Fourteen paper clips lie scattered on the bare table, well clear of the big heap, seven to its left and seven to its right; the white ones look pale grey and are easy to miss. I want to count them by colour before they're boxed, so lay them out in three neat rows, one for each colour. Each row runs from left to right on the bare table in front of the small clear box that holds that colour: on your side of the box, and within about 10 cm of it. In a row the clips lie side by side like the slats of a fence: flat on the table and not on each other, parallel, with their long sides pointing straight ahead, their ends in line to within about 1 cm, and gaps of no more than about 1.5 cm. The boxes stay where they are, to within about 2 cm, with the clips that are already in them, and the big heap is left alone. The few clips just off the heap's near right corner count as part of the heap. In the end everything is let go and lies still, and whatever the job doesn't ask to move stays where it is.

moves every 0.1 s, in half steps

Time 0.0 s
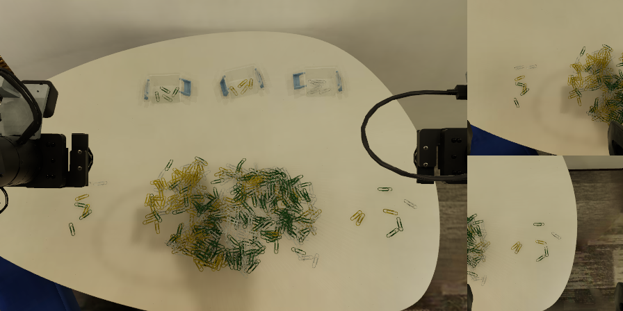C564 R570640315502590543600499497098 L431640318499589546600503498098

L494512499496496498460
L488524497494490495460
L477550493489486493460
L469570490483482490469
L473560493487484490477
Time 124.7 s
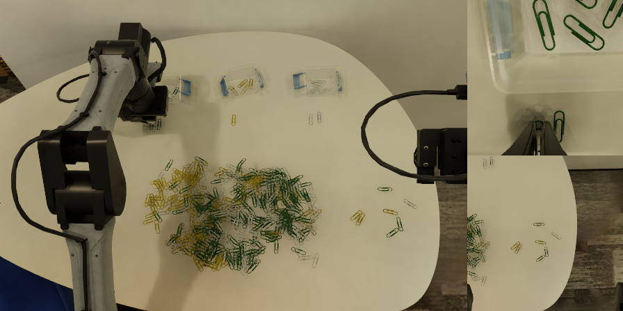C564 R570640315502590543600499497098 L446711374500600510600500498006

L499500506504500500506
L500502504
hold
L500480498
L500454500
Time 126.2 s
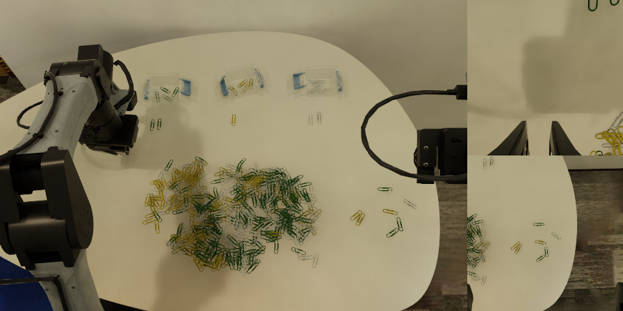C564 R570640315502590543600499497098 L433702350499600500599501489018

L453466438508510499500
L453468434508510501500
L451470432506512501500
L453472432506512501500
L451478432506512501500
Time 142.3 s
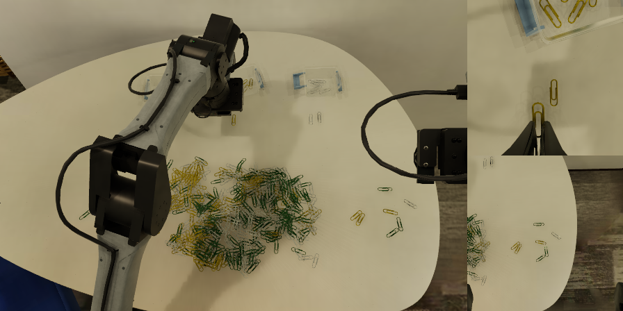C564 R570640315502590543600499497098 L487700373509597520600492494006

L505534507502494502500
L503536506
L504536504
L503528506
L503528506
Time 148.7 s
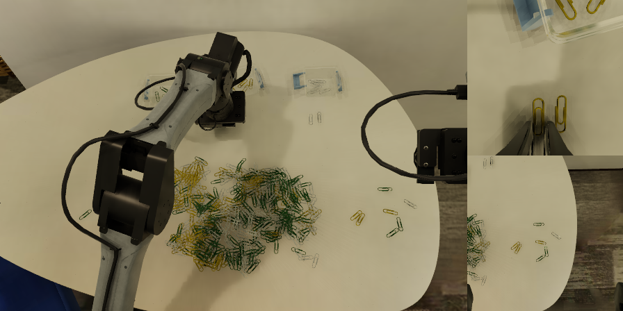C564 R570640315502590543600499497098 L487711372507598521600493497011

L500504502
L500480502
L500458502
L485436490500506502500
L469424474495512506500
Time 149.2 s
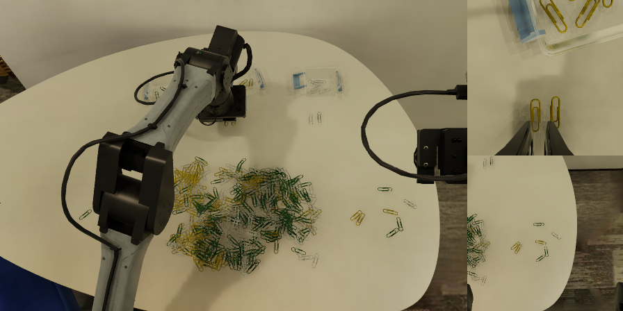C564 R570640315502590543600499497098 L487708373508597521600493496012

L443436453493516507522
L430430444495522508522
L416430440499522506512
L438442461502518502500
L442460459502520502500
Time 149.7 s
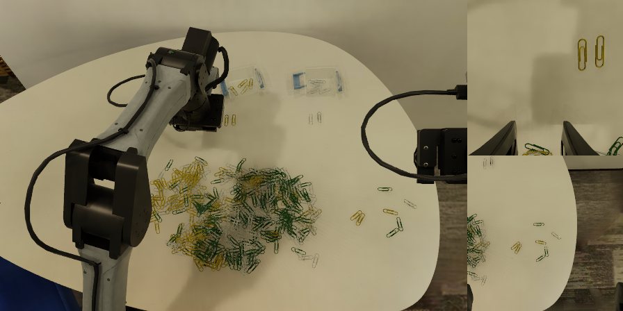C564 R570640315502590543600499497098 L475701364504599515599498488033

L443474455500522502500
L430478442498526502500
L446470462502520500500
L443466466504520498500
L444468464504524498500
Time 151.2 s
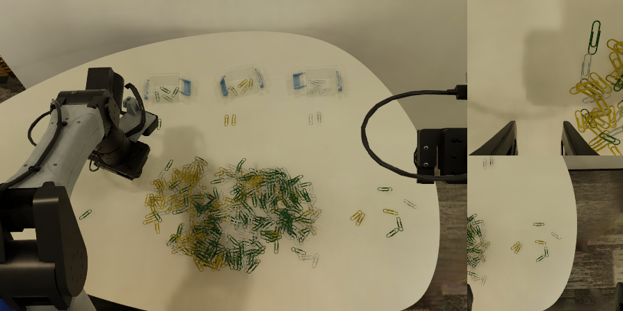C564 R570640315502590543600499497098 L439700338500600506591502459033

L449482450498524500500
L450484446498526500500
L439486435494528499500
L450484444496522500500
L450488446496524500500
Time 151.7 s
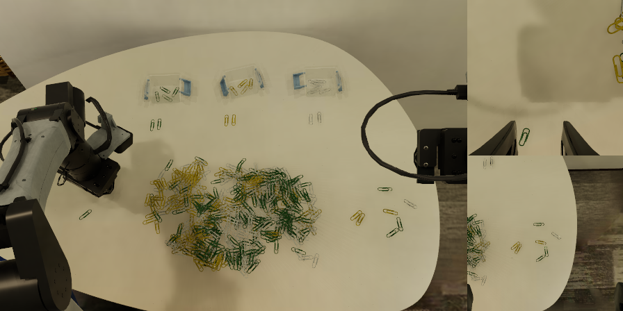C564 R570640315502590543600499497098 L428699331500600504587502452033

L450498442496526500500
L443504433494528499500
L444516439494530499500
L457522455498534502500
L475522471500532500500
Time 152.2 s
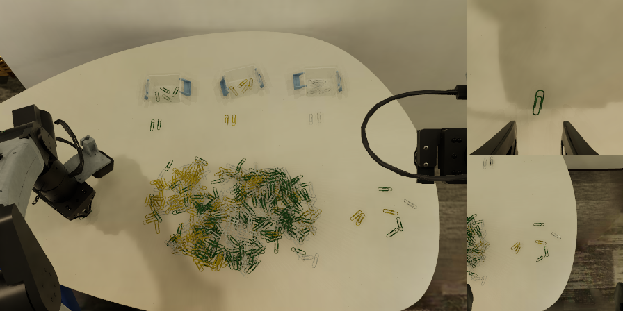C564 R570640315502590543600499497098 L416704320499600498580499440033

L490522483502532500500
L497522494504530498500
L501518494502522498500
L501518492502516498500
L501520492500512498500
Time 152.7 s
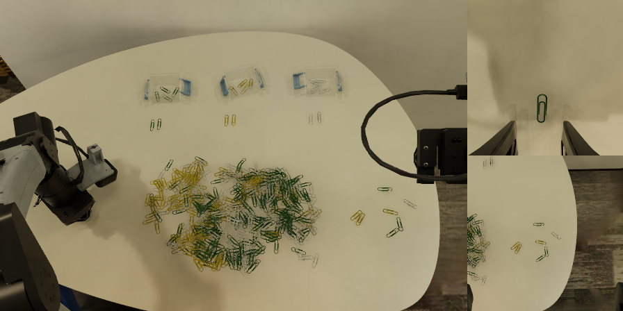C564 R570640315502590543600499497098 L416707321498600500571502430033

L503520488498510496500
L503520488498508496500
L503520488498504496500
L504520486
L504520486
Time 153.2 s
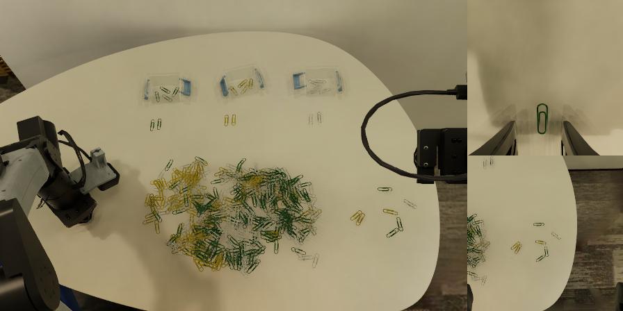C564 R570640315502590543600499497098 L415710321498600501569502428033

L506518487
L506516487
L506512487496502496500
L506508487496502496500
L506506487496502496500
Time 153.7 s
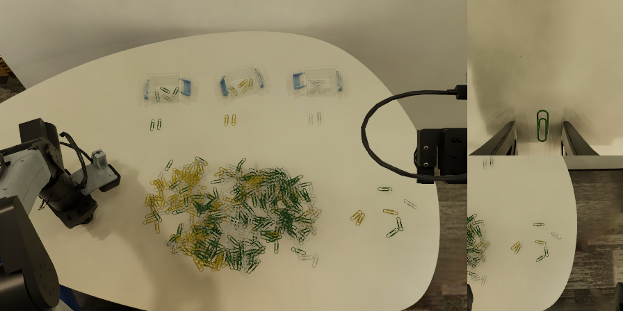C564 R570640315502590543600499497098 L415712321498600501569502428033

L506506487496502496500
L506506487496502496500
L506506487496502496500
L506506487
L506506487
L504506486
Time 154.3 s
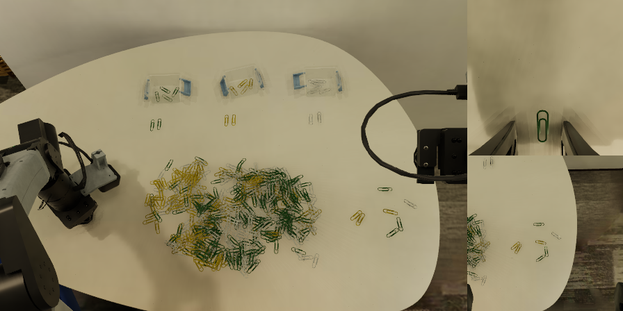C564 R570640315502590543600499497098 L415712321498600501569502427033

L506506487
L503506490496500498474
L503506492498500500474
L500506496500500500486
L500500500
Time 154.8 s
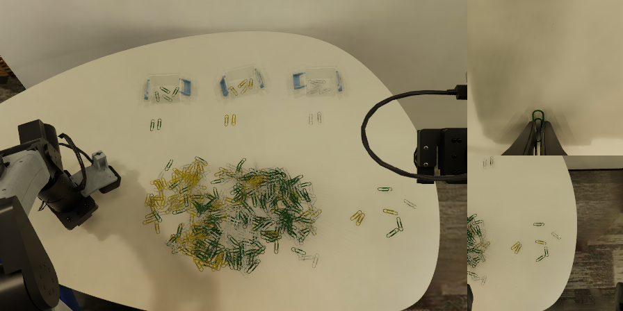C564 R570640315502590543600499497098 L416712320499600500568501427007

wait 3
L500474500
L500450500
L507426513502492500500
L511404529506484501500
L522406555510476501500
L535422566510470501500
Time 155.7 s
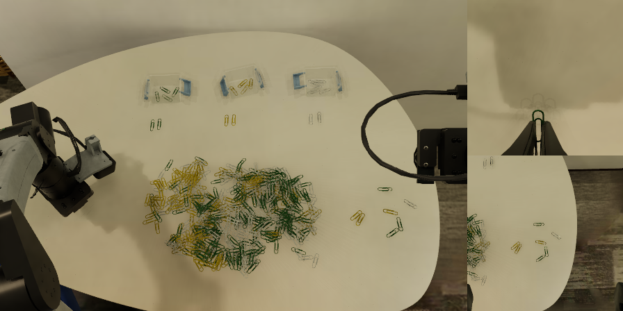C564 R570640315502590543600499497098 L417702325499600502572502431007

L545440565506468499500
L547464568502464496500
L547482570500462496500
L546488572502462496500
L548486576504462496500
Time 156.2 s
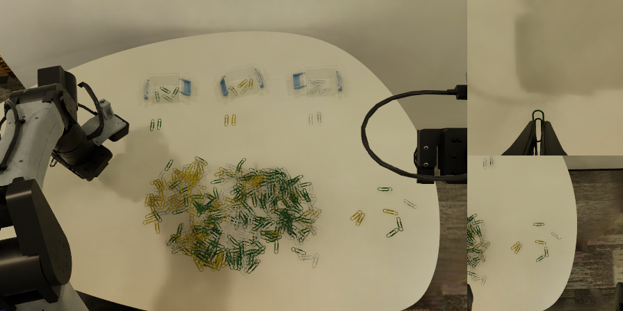C564 R570640315502590543600499497098 L425698339499600503583503444007

L547484580506460497500
L545484582508460497500
L545484582508462497500
L547486580507462495500
L545484580507462495500
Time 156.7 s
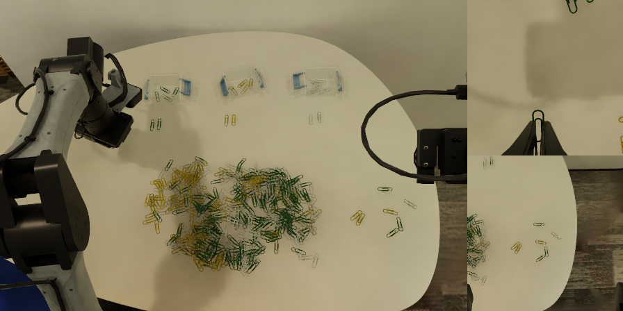C564 R570640315502590543600499497098 L432698356499600507592504461007

L548492578507462495500
L548500576505460494500
L545504567505462494500
L538516555503460494500
L530520538503460494500
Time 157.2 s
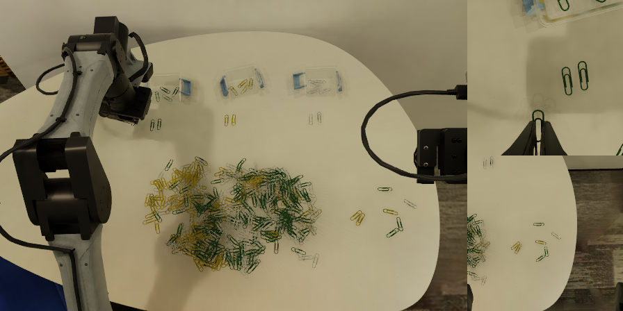C564 R570640315502590543600499497098 L439702369499600509598503480007

L523518527502464496500
L516516520504470496500
L514512520506476497500
L510506519508480497500
L511512513506486499500
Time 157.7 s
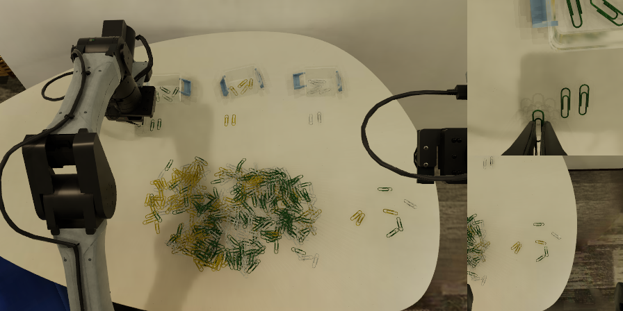C564 R570640315502590543600499497098 L440706371499600509600501495007

L511516509504492498500
L509512511506494499500
L509510513506496499500
L509510511506496499500
L511506513506496499500
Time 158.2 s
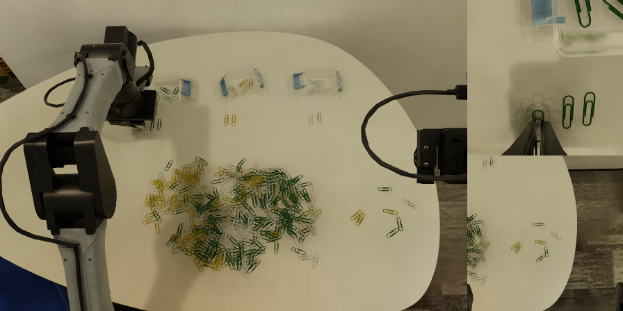C564 R570640315502590543600499497098 L440710371499600509600501497007

L509506511
L511500513
L509500511
L509498509
L509498507
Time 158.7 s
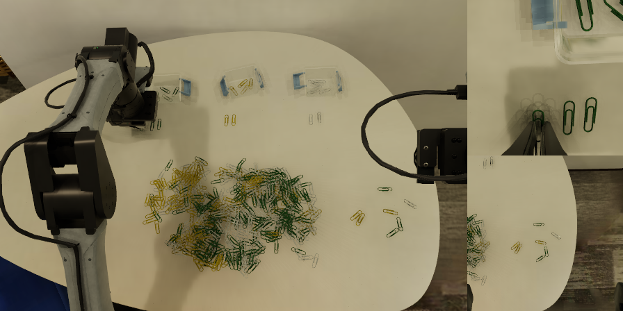C564 R570640315502590543600499497098 L440711371499600510600501497007

L509498507
L509498507
L509496507
L509496507
L509496507
L509496509
L509496507
L509496507
L509496507
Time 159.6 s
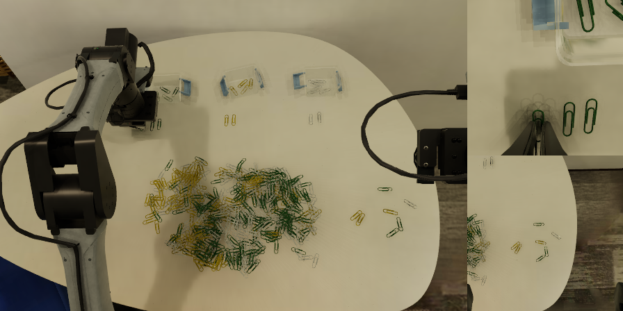C564 R570640315502590543600499497098 L441711371499600510600501498007

L509496507
L509496507
L509496507
L509496507
L507496507
L507496507
L503496506
L501496506
L501496506
L501496506
L501496506
L501496506
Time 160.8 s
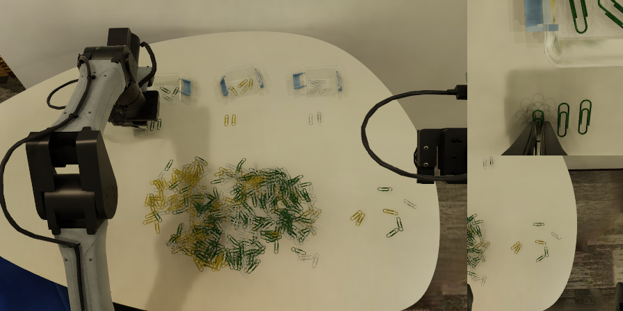C564 R570640315502590543600499497098 L441711372500599510600501498007

R500506500498490496460 L501498506502500500506
R500512502497482492460 L501502506502500500506
R498528504494468485460 L501502506
R498544504490458481475 L502504504
R497564508486452478484 L502482504
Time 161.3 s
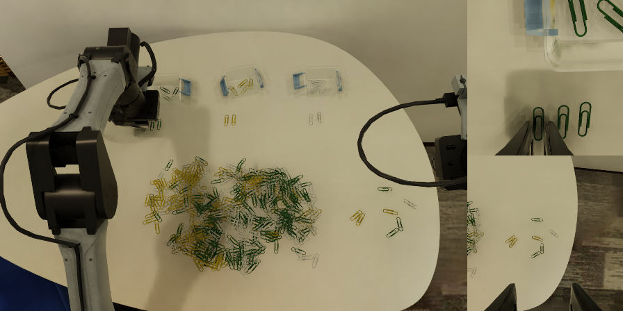C564 R570645314501592539599494510036 L441711372500599511600501498012

R497572510485448476500 L502462502
R496580514485446476500 L488444481502500500500
R496584516484446478500 L476436459506500501500
R500566516488458483500 L477444451
R500558516489464487500 L469428450514502500528
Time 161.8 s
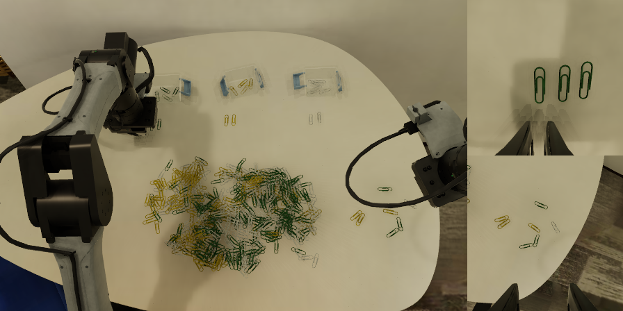C564 R569659315501596528591488539035 L441707365500600508600500498018

R500552516491466487500 L458422457520502500528
R497562512489464489500 L452426442520502500515
R497552508489472491500 L462438464518502502500
R497552508489472491500 L464442464520504502500
R497554508489470491500 L462446458520506502500
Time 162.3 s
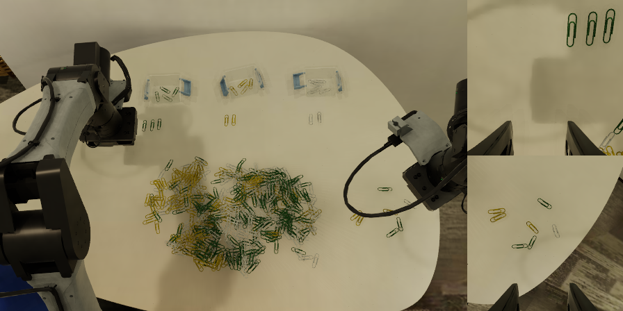C564 R569668317501597523583486555035 L434700354500599513600500500039

R495564506485466492500 L457446439518504500500
R498554504487472494500 L461446455518504502500
R498554504487470494500 L462446460520504502500
R496556502489468493500 L465452454518506502500
R494566499485464492500 L461454435516506500500
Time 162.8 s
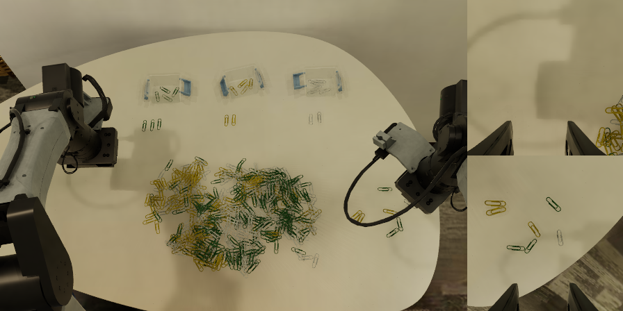C564 R568678318501599517571488569035 L427694341500598518600500500039

R494556499487472494500 L465456452516506502500
R496554502486472496500 L463456452518506502500
R498556500486470496500 L466458448518506502500
R496566498482464496500 L461460433516506502500
R495558493484470496500 L467462450514506502500
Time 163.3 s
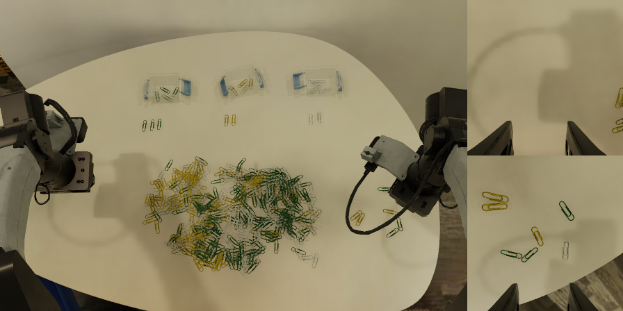C564 R568688319501599510559491580035 L419689329500597524600500502039

R494558495484466496500 L470462448514508504500
R495554493486464496500 L474468445512508501500
R495558493484462498500 L475472437512508501500
R495544489486472498500 L481472458510508501500
R495542489486466498500 L487476468508510501500
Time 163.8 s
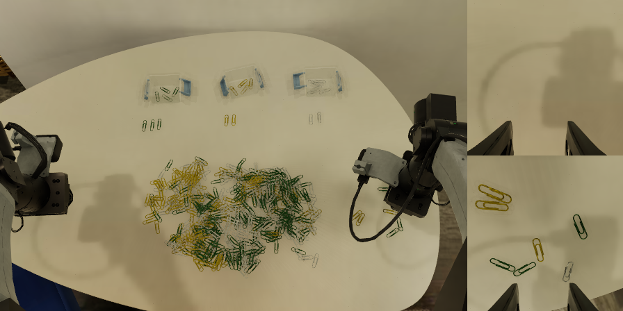C564 R568697320501600505543495590035 L413685320500596530600500502039

R495542487486460498500 L493482473506510501500
R494542485486462498500 L495484473506508501500
R494542483488472499500 L496484479506506501500
R496534485490482499500 L501484488506506501500
R496532485492488501500 L503486494506504501500
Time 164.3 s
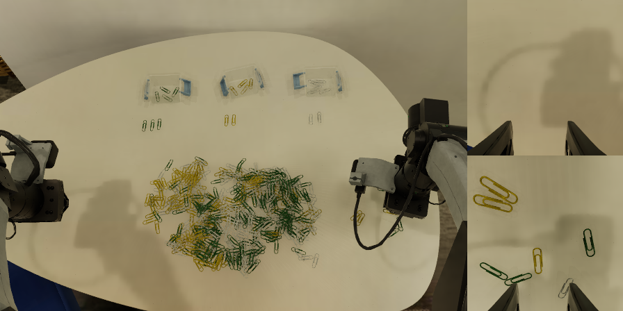C564 R568702321501600503529497596035 L412684317501595530600499499039

R496528485492490501500 L503488494506504503500
R496528483490494501500 L503488494506502503500
R496528483490496501500 L501488494506502503500
R496528483490496501500 L500486496506502503500
R494528479490496501500 L500486496506502503500
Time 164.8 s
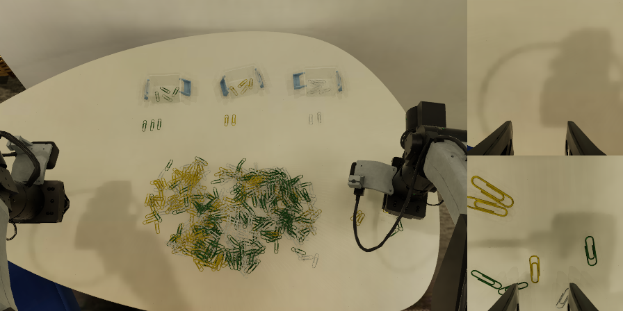C564 R568704321501600503527496596035 L413684317501595530600499499039

R494526479490496501500 L500486496506502503500
R494522481490496501500 L500486496506502503500
R494518481490496501500 L500486496506502503500
R494516481490498501500 L500486496506502503500
R494514479490498501500 L500488498506502503500
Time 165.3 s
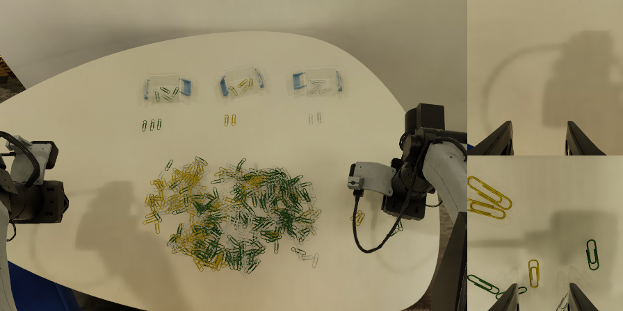C564 R568706321501600504527496596035 L413683316500595532600500499039

R494516479490498501500 L500494498
R494516479490498501500
R494514479490498501500
R494514479490498501500
R494514479490498501500
R494514479490498501500
R494514479490498501500
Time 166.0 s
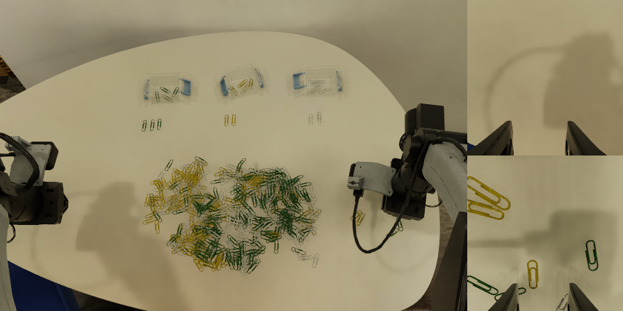C564 R568706321501600504527496596035 L413683316500595532600500498039

R494514477488498501500
R494512479490498501500
R496508483492498501500
R498504486492498501500
R497504488494498501500
R497504488494498501500
R497502488494498501500
R497502488494498501500
R497502488494498501500
R497502488494498501500
R497502488494498501500
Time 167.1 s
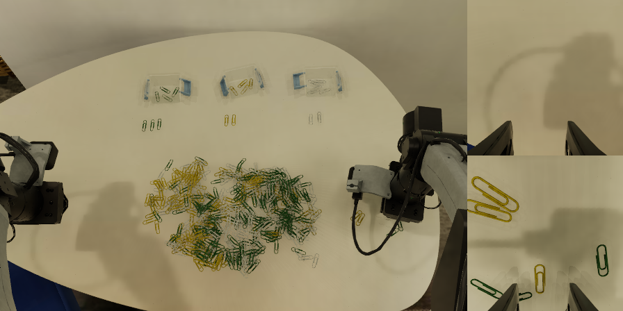C564 R568707320501600502526498597034 L413682316500594533600500498039

R497502488494500501500
R497502492
R499502494
R498502496
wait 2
R498506500498506500500
R496512502498512500500
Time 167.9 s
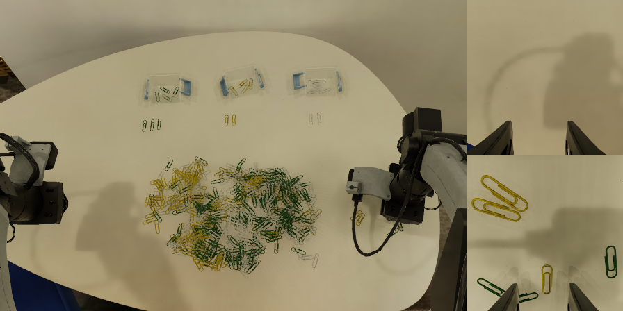C564 R567708319501600499526501597034 L413682316500594533600500498039

R496516504498512500500
R495516506500510500500
R499516506502506498500
R499516508504504498500
R501514508504504498500
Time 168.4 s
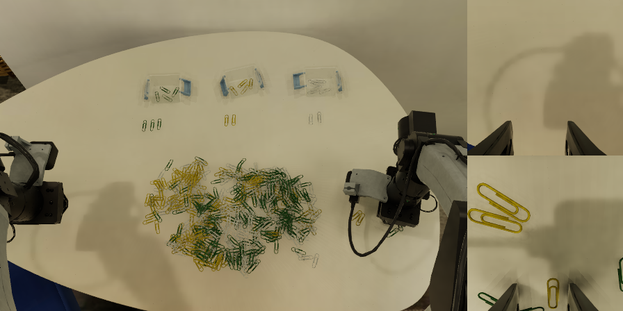C564 R567710318500600497529503596034 L413682316500594533600500498039

R501514510504504498500
R501512510504504498500
R501512510504504498500
R501512510504504498500
R501512510
R501512510
R501512510
R501512510
R501512510
R501508508504502498473
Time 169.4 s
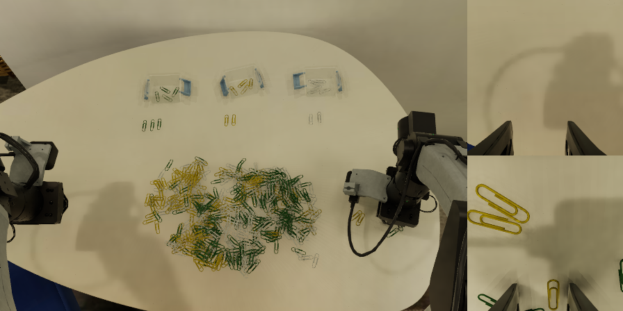C564 R567710318500600498529502596028 L413682316500594533600500498039

R502506504502502500473
R500506500500502500486
R498506496
R498506496
R498506496
R498506496
R498506496
R498506496
R498506496
R498506496
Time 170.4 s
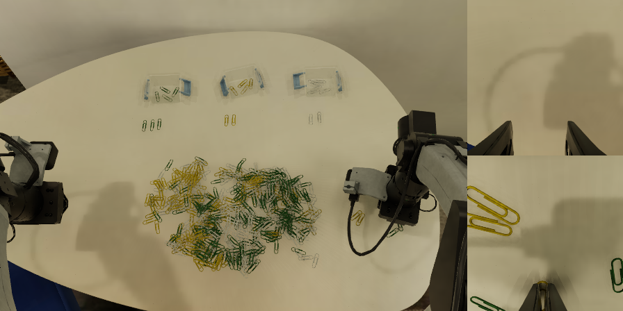C564 R567711319501600499530501595006 L413682316500594533600500498039

R498478496
R498448496
R487420505502510502500
R480394520508520503500
R461394546516528504500
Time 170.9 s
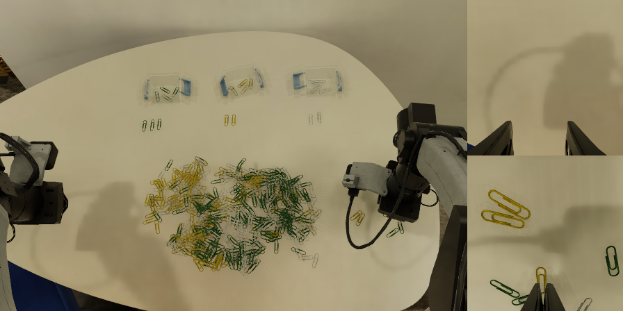C564 R565704320500600497534503594005 L413682316500594533600500498039

R444408554517534506500
R432428555515538508500
R449448539511532507500
R449464545509534507500
R446476552509536507500
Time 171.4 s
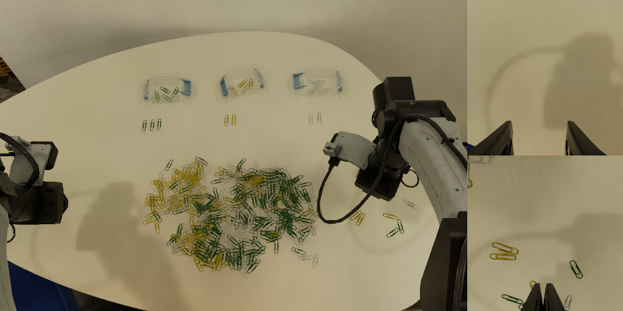C564 R555695327499600503550498587005 L413682316500594533600500498039

R430482567511536509500
R443478558513530508500
R445476564515532510500
R442474570517536510500
R428476583519538512500
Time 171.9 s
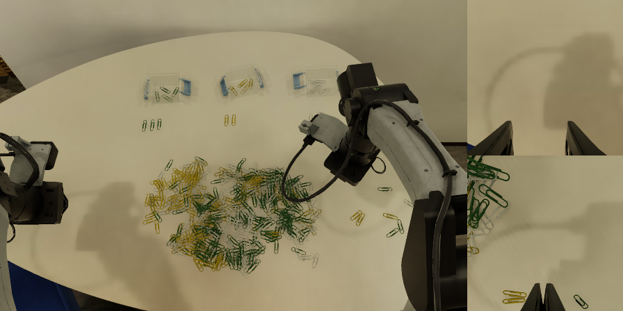C564 R543696335498600505564498577005 L413682316500594533600500498039

R440476570517532510500
R440476570517532512500
R439474574519534512500
R428474585521538514500
R440476570519530512500
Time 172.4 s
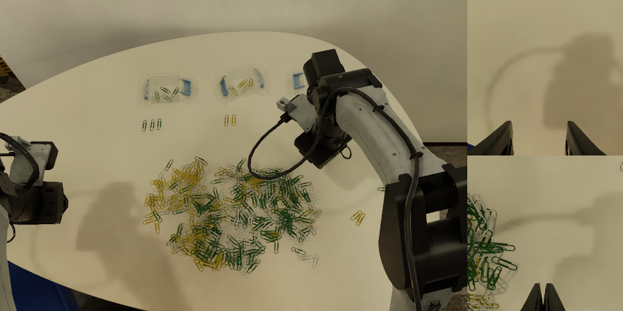C564 R531696345496600509577498564005 L413682316500594533600500498039

R438476572517532512500
R435474575517534514500
R426472586519536514500
R440474566517530512500
R443474564515530514500
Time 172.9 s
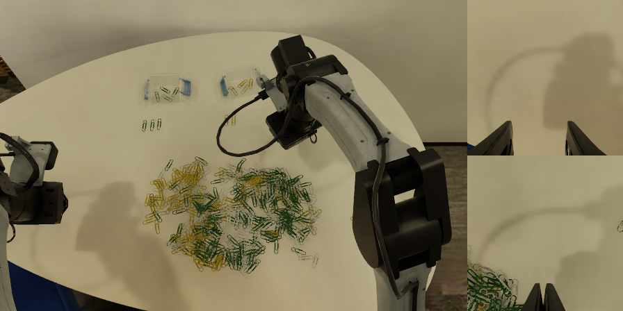C564 R519697355493599514587499550005 L413682316500594533600500498039

R440472568515532514500
R429472581516536516500
R443474564515530512500
R443480558513530511500
R443484562513534513500
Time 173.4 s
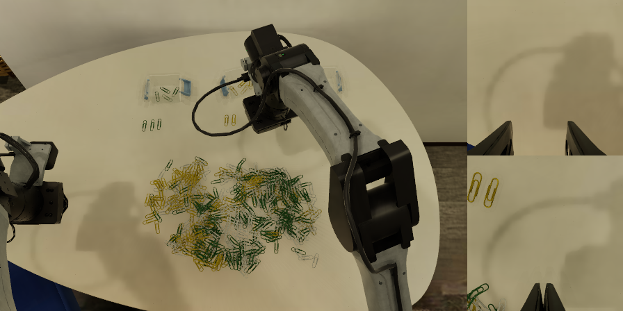C564 R508697364490598519594503535005 L413682316500594533600500498039

R435488573514536516500
R449486559513528511500
R461498546511532511500
R471502539509536513500
R475504543511538513500
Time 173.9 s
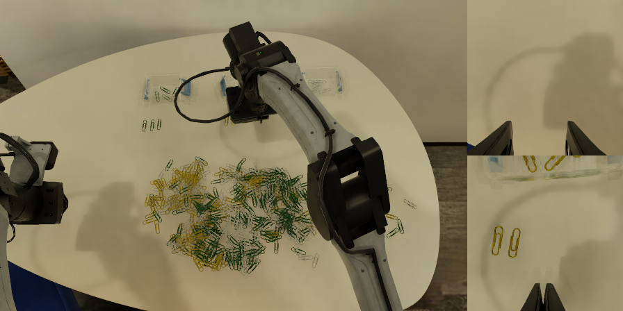C564 R499702370488597521598508517005 L413682316500594533600500498039

R479506544513534513500
R483502540515530512500
R488492537515522510500
R492494531513514508500
R493494529513508506500
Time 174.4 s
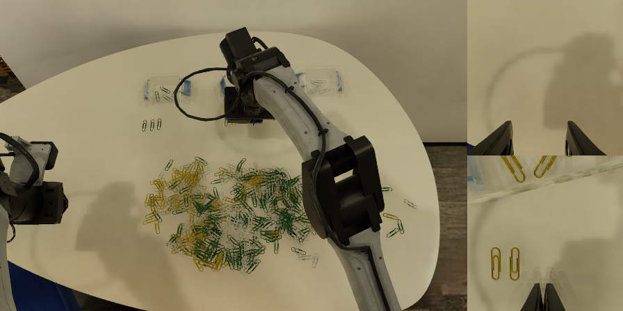C564 R498706372488597522599512503005 L413682316500594533600500498039

R493498527514506504500
R495498528514504504500
R493494529514504504500
R493490529516502504500
R493488529516502504500
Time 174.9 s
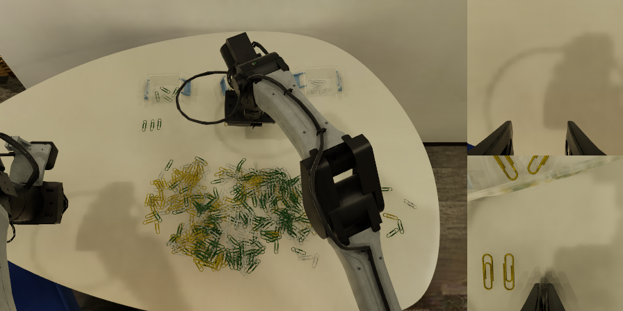C564 R498709372488597522599512501005 L413682316500594533600500498039

R495488528514502504500
R493478529516502504500
R493478529516502504500
R493478529516502504500
R493478527514502504500
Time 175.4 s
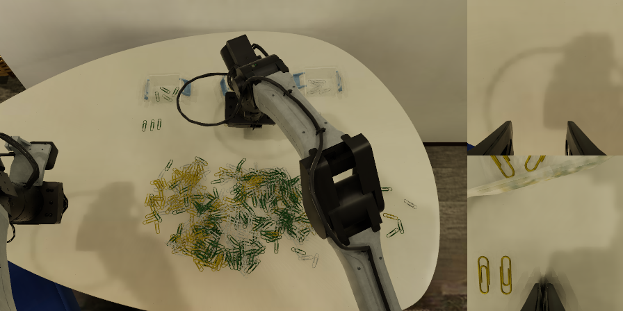C564 R498710372488597522599512501005 L413682316500594533600500498039

R495478528514500504500
R495478528514500504500
R495478528514500504500
R495478526514500502500
R495478526514500502500
R495480524512502501500
R496480520510502501500
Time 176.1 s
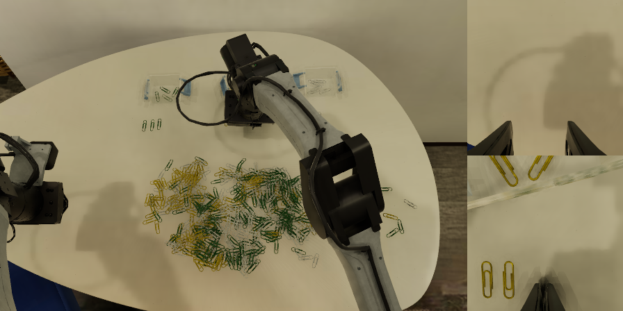C564 R498710373487596524599513501005 L413682316500594533600500498039

R496480520510500501500
R496480520510500501500
R496480520510500501500
R496480520510500501500
R496480520510500501500
R496480520510500501500
R496480520510500503500
R496482518508500503500
R497486512506500503500
R497488510
